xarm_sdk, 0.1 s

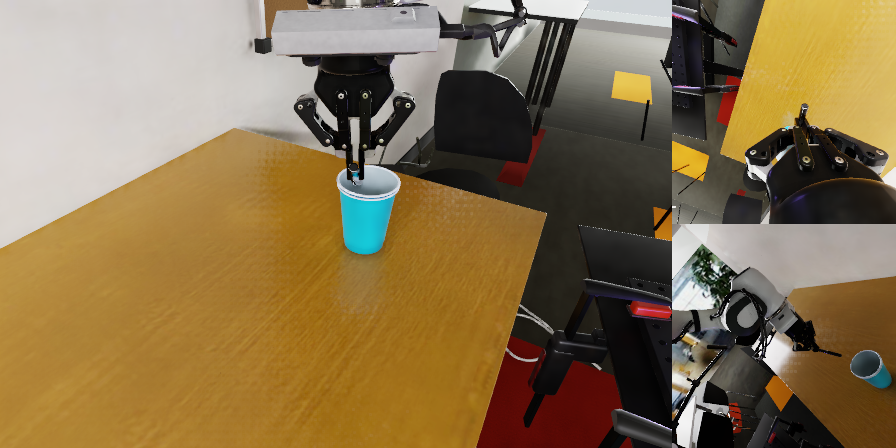R 521 -58 214, -8 3 -100, 98 20 -7, 10. Camera 414 396 460, 22 -79 -58, -96 -29 3
arm.set_servo_cartesian([520.7, -57.5, 214.4, -175.8, -2.3, 101.5])
arm.set_gripper_position(98)

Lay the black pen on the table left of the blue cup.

arm.set_servo_cartesian([525.4, -42.7, 199.4, -177.0, 5.2, 94.5])
arm.set_gripper_position(2)
